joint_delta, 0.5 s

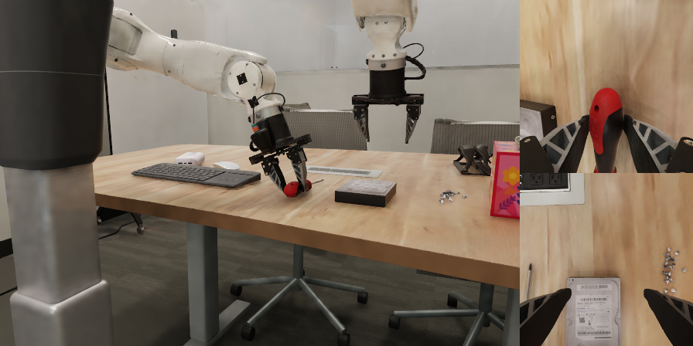R joints 33 -23 -60 -78 115 49 -6, 452 -476 124, 26 -2 -97, -6 -100 0, 82. L joints 23 -112 11 -47 21 -20 -51, 333 -305 21, -2 -37 -93, 6 93 -37, 33. Camera -467 -572 205, 90 39 -18, 40 -92 0

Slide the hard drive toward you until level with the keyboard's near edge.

R502499496501501499501501 L500500500500500500500512
